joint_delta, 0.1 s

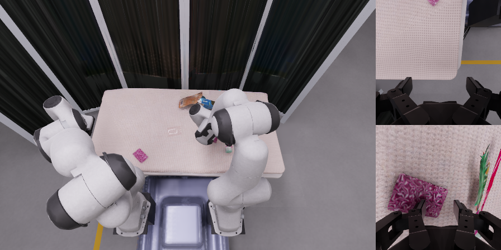R joints 4 14 8 -146 -48 145 10, 405 -214 35, 0 -41 -91, 0 -91 41, 44. L joints 38 -30 0 -157 0 127 83, 280 471 237, 0 0 -100, -100 -1 0, 85. Camera -194 -38 1204, 50 -1 -86, 0 -100 1

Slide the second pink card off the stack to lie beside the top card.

R520539499519471499553501
